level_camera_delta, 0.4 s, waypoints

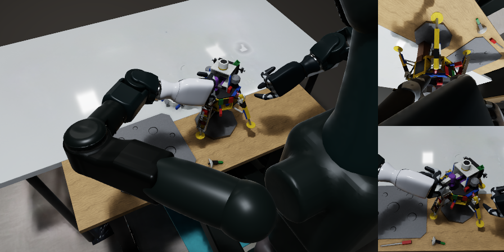R 209 664 672, -61 75 23, -39 -4 -92, 31, tips -29 55 215, -22 102 208, -28 67 143, -46 80 131, -69 89 130. L 66 648 665, 56 51 65, 79 -11 -60, 12, tips 9 77 217, 3 111 213, 16 73 153, 34 84 140, 58 94 142. Camera 901, 0 78 63, 100 0 0

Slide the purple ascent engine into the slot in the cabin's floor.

R500500500500500500506t500501500i500499500 L500499501501499500488t500500500m500500500
